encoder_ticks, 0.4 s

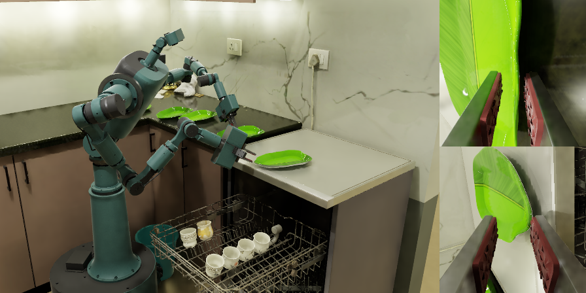R joints 142 -115 59 106 -14 -74 -93, 475 -113 46, 76 42 -50, -42 -27 -87, 22. L joints -33 16 13 -134 -71 40 77, 381 319 24, 39 -51 -76, -46 61 -65, 14. Camera 520 -1715 671, -10 93 -34, 99 10 0
3668,736,2716,3255,1894,1206,987,22,1672,2232,2201,525,1240,2502,2928,14

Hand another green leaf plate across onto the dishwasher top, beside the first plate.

3670,733,2707,3309,1892,1143,980,22,1674,2235,2201,527,1243,2498,2920,0
